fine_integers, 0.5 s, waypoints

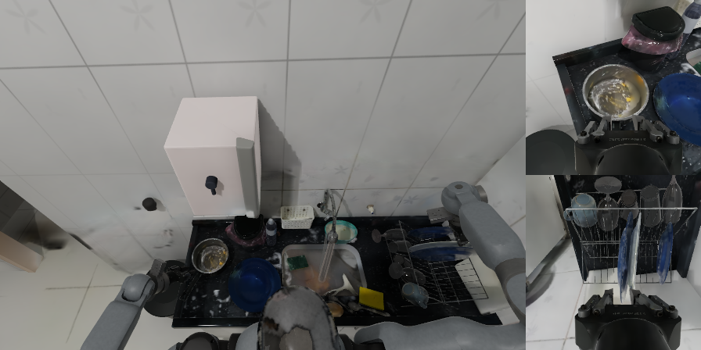R 368 -661 402, -3 -45 -89, 100 -8 1, 27. L 353 404 176, 53 -33 -78, -42 -90 9, 35. Camera -67 41 1305, 65 3 -76, 1 -100 -3
36775,-66062,40221,20449,18848,-4758,2709,35276,40414,17634,27147,-5648,9077,3532

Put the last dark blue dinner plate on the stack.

36529,-69625,33113,20321,18940,-4736,1666,35275,40436,17628,27141,-5649,9084,3608
